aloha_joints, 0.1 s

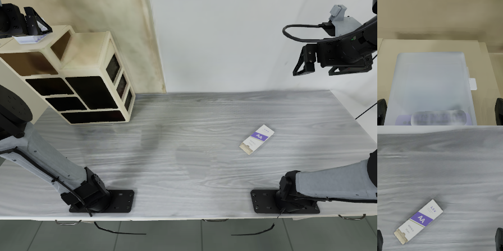R joints -14 76 98 -83 -7 -11, 275 -346 304, 49 1 -87, -1 -100 -2, 98. L joints 34 102 122 -60 26 17, 419 495 374, 83 3 -56, 6 -100 3, 95. Camera -100 -4 553, 60 2 -80, 1 -100 -3
[0.595, 1.773, 2.136, -1.039, 0.452, 0.304, 0.97, -0.238, 1.327, 1.705, -1.448, -0.125, -0.199, 1.00]

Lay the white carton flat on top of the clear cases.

[0.610, 1.803, 2.340, -1.163, 0.451, 0.297, 0.98, -0.238, 1.327, 1.705, -1.448, -0.125, -0.199, 1.00]
